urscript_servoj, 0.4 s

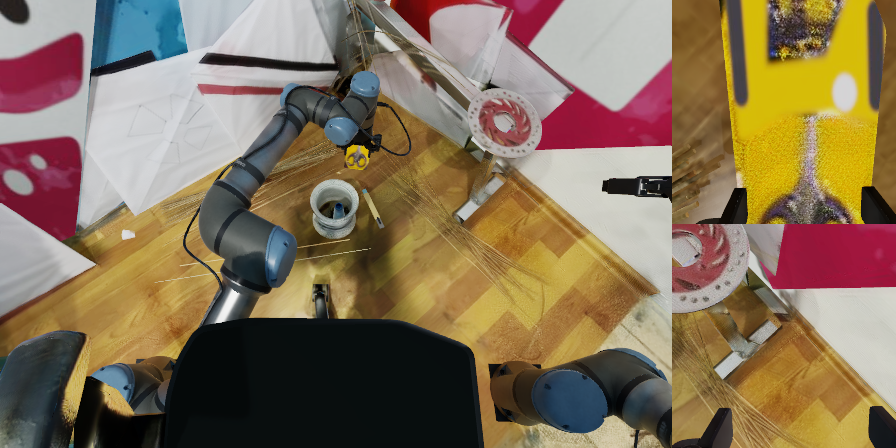R joints -74 -55 -110 -77 83 14, 382 -544 425, 49 -2 -87, -1 -100 1, 88. L joints -118 -162 -21 -89 90 -22, 722 -60 16, 0 0 -100, -11 -99 0, 76. Camera 73 3 986, 37 1 -93, 1 -100 0
servoj([-1.2925, -0.9652, -1.9284, -1.3466, 1.4413, 0.2466]) # right
rq_move(0) # right
servoj([-2.0622, -2.8208, -0.3672, -1.5528, 1.5766, -0.3868]) # left
rq_move(35) # left

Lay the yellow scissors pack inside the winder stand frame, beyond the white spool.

servoj([-2.0636, -2.8227, -0.3758, -1.5434, 1.5766, -0.3884]) # left
rq_move(64) # left
